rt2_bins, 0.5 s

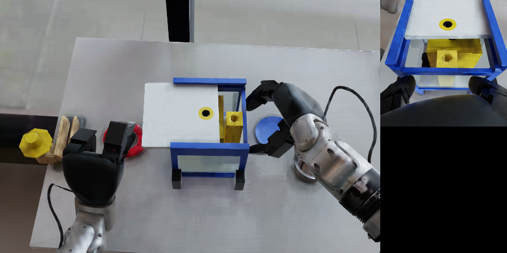R 371 -84 118, -1 74 -67, 100 1 -1, 69, tips -20 43 130, -22 123 124, -50 42 52. L 351 108 143, 95 -26 -16, 11 -17 98, 16, tips -7 63 119, -3 90 122, 41 35 57. Camera 6 4 773, 49 1 -87, 1 -100 -1

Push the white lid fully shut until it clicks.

0 128 128 128 128 128 128 71 128 128 128 128 128 128 128 128 128 128 105 122 128 128 129 255 127 135 125 126 122 125 128 128 128
